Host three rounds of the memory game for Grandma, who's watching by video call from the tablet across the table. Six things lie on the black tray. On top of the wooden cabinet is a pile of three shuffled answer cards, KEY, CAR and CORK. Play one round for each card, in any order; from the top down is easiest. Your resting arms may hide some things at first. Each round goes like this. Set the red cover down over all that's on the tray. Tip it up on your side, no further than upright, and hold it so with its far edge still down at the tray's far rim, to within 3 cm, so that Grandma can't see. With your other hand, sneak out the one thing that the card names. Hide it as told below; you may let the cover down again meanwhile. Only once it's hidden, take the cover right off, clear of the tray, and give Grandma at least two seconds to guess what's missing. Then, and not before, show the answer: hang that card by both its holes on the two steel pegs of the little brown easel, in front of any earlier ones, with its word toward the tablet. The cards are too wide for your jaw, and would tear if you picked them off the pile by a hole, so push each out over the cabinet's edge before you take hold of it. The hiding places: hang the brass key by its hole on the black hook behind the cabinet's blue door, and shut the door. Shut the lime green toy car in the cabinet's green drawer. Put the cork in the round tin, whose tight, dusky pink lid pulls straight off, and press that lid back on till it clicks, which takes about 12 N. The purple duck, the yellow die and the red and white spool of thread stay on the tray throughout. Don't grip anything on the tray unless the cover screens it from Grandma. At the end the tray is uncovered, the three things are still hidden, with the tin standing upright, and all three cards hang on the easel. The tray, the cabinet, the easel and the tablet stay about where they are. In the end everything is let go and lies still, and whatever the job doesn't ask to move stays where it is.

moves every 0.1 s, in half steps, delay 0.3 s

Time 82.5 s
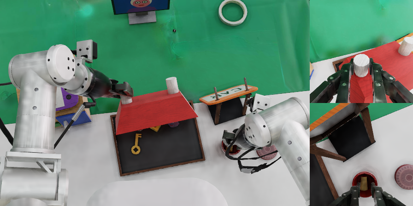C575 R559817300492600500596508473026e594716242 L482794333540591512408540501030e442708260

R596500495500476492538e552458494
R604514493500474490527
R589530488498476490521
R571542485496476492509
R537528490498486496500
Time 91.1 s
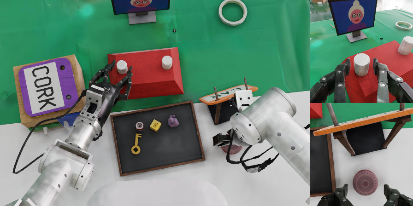C575 R558814300501600498600499506081e596709253 L478807359532543584406502535047e432722235

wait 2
L498470500
L496442500498500498500
L472428505490492494500
L454434504482486495500
L426432504474482495508
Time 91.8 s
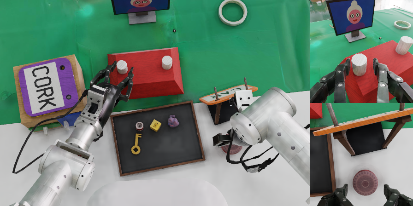C575 R558814300501600498600499506081e596709253 L479804358532545583407501536047e430723233

L406432505470480495508
L389436509470478499510
L391438513470478501506e478474543
L387450511468476502507e485466561
L385454513468474502505
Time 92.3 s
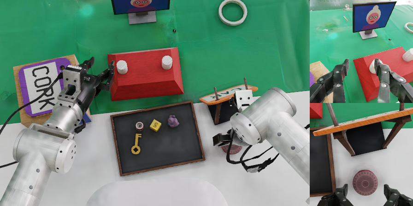C575 R558814300501600498600499506081e596709253 L463791357523562575403511521054e423721228

L381470510464470508506
L379482510461466510500
L411496510465468510500
L430510507471468511500
L468526504482480507500
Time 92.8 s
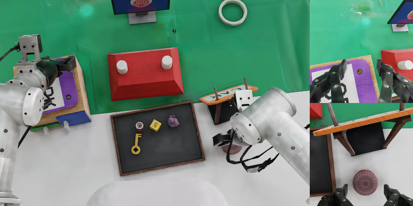C575 R558814300501600498600499506081e596709253 L434784357505584553401510493063e420712244

L486534503492492504500
L496524500
L494508498
L498498502
hold
